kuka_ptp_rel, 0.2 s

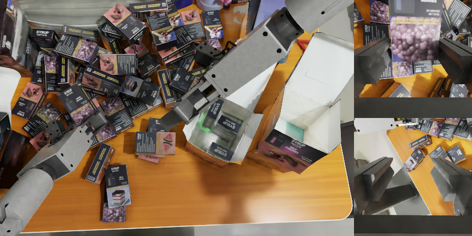R joints 156 -83 -78 -52 46 120 -19, 489 -95 291, -25 59 -77, 67 -47 -57, 48. L joints 38 84 -10 -90 -11 86 -129, 528 100 116, 65 -8 -76, 35 -85 39, 54. Camera 353 -82 728, 28 -3 -96, -2 -100 2

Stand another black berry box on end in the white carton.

R: GRIP(49.4)
L: PTP_REL {A1 -2.22, A2 -1.92, A3 3.89, A4 -2.84, A5 2.42, A6 -3.79, A7 5.17}
L: GRIP(46.8)
